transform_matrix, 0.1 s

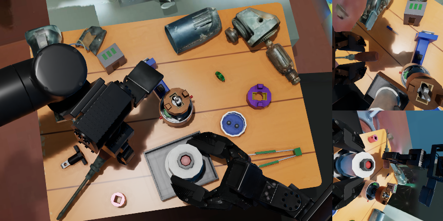R 279 6 74, 30 81 -51, 94 -35 1, 65. L 297 148 59, -10 7 -99, -55 -84 0, 29. Camera 192 28 1016, 19 1 -98, 7 -100 0
right matrix: 0.169 0.938 0.302 0.279 0.477 -0.346 0.808 0.006 0.863 0.007 -0.506 0.074; gripper: 0.065
left matrix: 0.831 -0.548 -0.097 0.297 -0.544 -0.836 0.066 0.148 -0.117 -0.002 -0.993 0.059; gripper: 0.029

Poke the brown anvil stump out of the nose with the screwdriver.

right gripper: 0.052
left matrix: 0.785 -0.619 0.029 0.297 -0.619 -0.785 -0.017 0.141 0.033 -0.004 -0.999 0.094; gripper: 0.015
